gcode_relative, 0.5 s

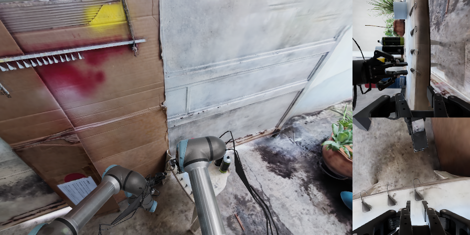R 605 -55 39, -9 3 -100, 94 33 -8, 25. L 571 65 37, 50 -82 -29, -15 25 -96, 46. Camera -40 -14 1371, 68 -1 -73, -2 -100 0

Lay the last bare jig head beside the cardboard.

T1 G91 G1 X9.6 Y-137.5 Z-5.9 A-1.9 B2.7 C-34.8 S25.8
T2 G91 G1 X-1.7 Y-2.4 Z-0.6 A-0.4 B0.0 C0.0 S45.6
